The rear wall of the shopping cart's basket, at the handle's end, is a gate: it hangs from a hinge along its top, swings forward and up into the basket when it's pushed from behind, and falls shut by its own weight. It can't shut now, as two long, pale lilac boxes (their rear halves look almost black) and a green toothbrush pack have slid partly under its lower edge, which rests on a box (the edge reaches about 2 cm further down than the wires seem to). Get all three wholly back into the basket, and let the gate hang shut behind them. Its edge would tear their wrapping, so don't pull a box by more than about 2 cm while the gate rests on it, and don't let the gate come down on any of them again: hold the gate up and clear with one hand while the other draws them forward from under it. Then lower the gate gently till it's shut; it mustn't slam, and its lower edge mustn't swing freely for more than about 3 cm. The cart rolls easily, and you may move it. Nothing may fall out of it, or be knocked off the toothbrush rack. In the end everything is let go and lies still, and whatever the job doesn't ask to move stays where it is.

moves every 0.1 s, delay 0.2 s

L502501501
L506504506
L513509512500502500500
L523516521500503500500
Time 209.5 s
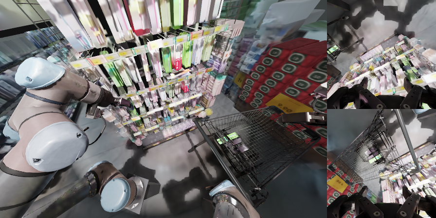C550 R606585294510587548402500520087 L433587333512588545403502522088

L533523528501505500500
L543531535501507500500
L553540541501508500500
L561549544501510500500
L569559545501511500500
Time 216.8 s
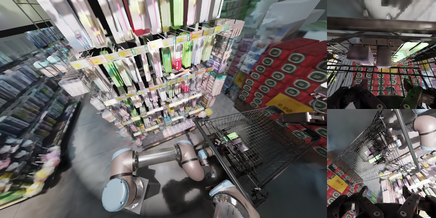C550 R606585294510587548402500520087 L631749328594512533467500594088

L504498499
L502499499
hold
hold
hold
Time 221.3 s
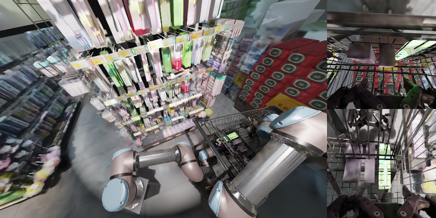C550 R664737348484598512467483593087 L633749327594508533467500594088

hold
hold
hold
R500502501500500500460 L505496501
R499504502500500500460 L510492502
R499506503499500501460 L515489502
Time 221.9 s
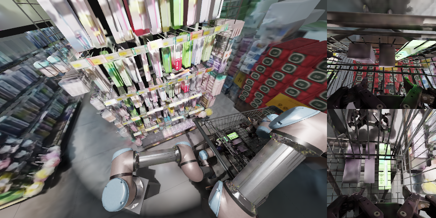C550 R664737348484598512467483593087 L633749327594508533467500594088

R499506504 L515488502
R499509505499501501460 L513486502
R498512505499501501473 L510485501
R498514506499501501485 L507483501
R497515506498501501485 L505483500
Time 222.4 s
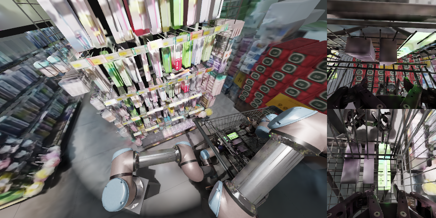C550 R664739349483598511467484593047 L637746328594508533467500594088

R497516507498501501494 L504482500
R497516507 L504481500
R497518507 L503483500
R497519507498501501500 L503485500
R497520506 L502487500
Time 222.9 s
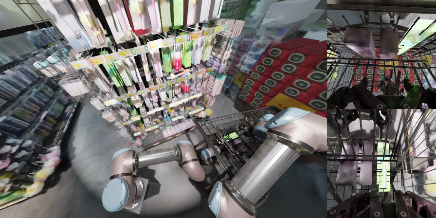C550 R663743351482598510468485594032 L638741328594509533467500594088

R497520506 L502489500
R497517505 L502491500
R497516503 L501492500
R497515503 L501494500
R497514502 L501494500
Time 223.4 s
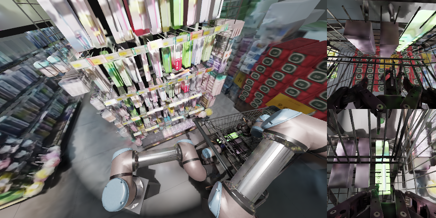C550 R662749353482598508469486594031 L639738328594509533467500594088

R498513502 L501495500
R498512501 L501495500
R498511501 L501496500
R498510501 L501496500
R499509501 L500497500
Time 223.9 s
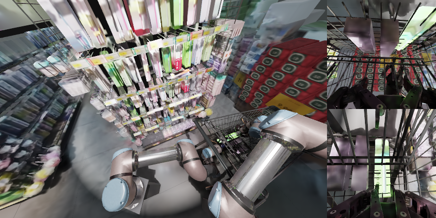C550 R661753354482598508469486594031 L639736328594509533467500594088

R499508501 L500497500
R499507501 L500497500
R499506501 L500497500
R499506501 L500497500
R499505501 L500498500
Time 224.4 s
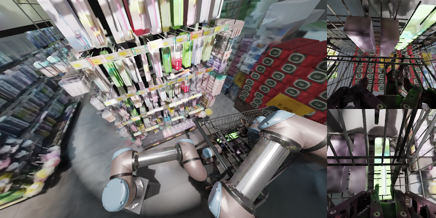C550 R660756354482598508469486594031 L639736328594509533467500594088

R500505501 L500498500
R500504501
R500504501
R500504500 L501499500
R499504500
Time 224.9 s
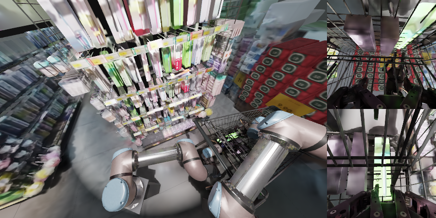C550 R660758354482598508469486594031 L639735328594508533467500594088

R499504500
R499504501
R499504501
R500504501 L500499500
R500503501
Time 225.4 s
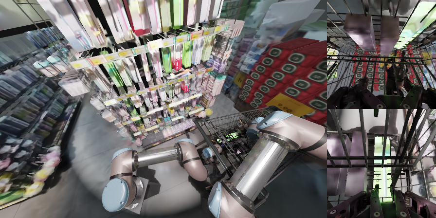C550 R660759354482598508469486594031 L639735328594508533467500594088

R500502501
hold
hold
hold
hold
